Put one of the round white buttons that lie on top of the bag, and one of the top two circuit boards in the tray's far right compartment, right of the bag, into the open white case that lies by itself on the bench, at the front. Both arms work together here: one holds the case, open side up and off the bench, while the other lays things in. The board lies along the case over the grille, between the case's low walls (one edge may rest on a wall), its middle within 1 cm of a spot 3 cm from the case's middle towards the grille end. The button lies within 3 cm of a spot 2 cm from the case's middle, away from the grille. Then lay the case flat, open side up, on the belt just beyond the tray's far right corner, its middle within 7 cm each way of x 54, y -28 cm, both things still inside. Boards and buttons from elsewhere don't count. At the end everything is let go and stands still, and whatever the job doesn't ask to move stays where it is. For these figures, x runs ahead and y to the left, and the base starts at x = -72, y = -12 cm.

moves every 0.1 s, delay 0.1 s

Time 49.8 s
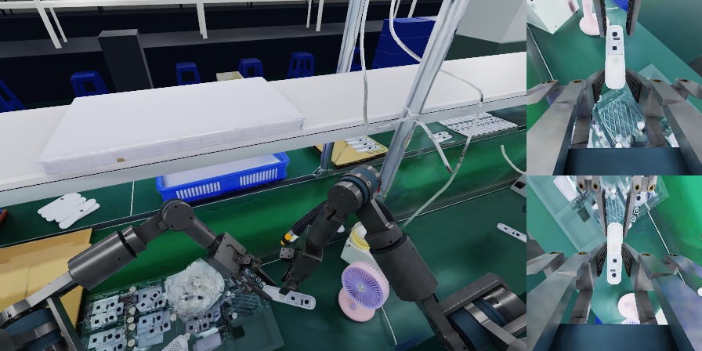C539 R517666335477597506523500597024e589623293 L509679337565575485476500403036e399619294 E500539

hold
L499501508500497500490e500501499
L496504530500488502490e502502498
L491507557500476503490e504504497
L483508578500468502490e505505495
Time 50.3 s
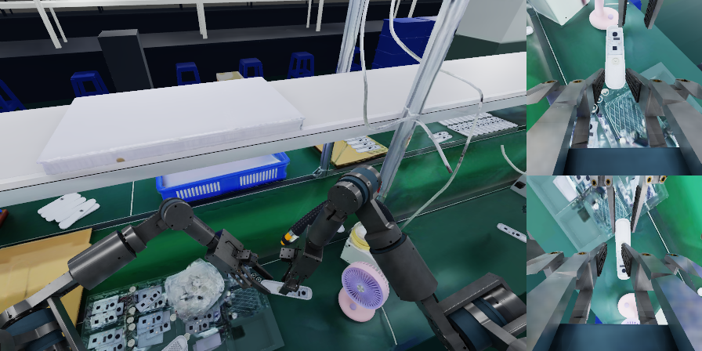C539 R517666335477597506523500597024e589623293 L507680346564576493489499401036e399620293 E500539

L472508589501464501490e506506494
L464506590501462500490e507507493
L459504581501464498490e507507493
L459502568501469497490e506506494
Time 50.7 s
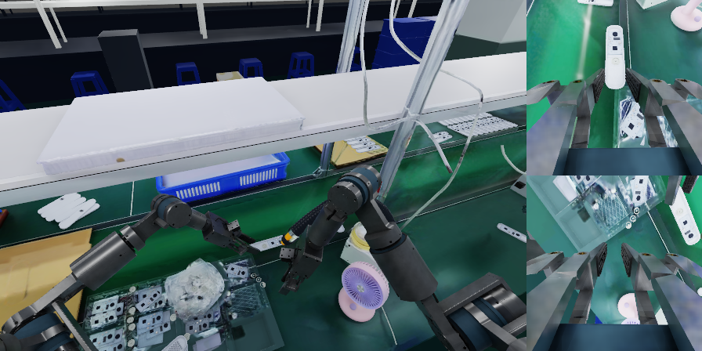C539 R517666335477597506523500597024e589623293 L493683382559577526542499409035e402622291 E500539

L465502550501476498490e505504496
L478501529501485499490e503503497
L492500511501495499490e501502498
L499500502
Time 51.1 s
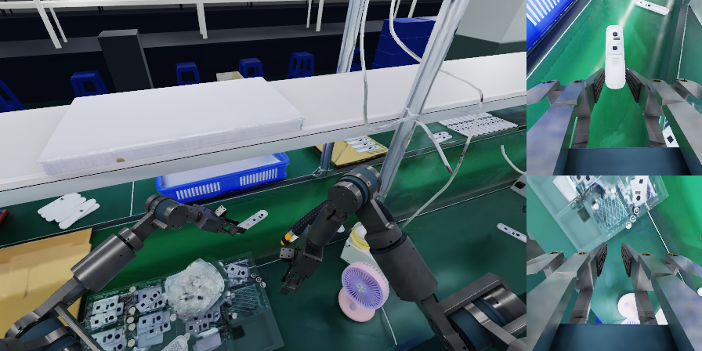C539 R517666335477597506523500597024e589623293 L481684400550575544567498426035e404624290 E500539

hold
hold
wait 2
L500506500
L500512500
